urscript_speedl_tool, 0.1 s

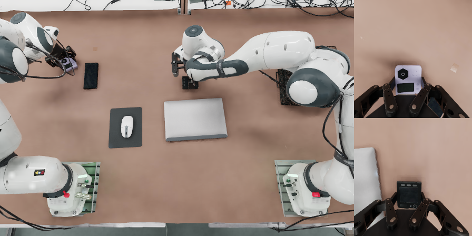R 61 1002 544, 1 100 -10, -1 10 100, 73. L -613 1008 667, 8 99 6, 87 -10 48, 77. Camera 1022, -1 95 32, 100 1 0

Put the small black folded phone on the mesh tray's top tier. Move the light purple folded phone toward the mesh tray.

speedl(in_tool([-0.099, -0.019, -0.130, 0.00, 0.00, 0.00]), a=5) # right
rq_move(163) # right
speedl(in_tool([-0.072, 0.109, -0.083, 0.00, 0.00, 0.00]), a=5) # left
rq_move(150) # left
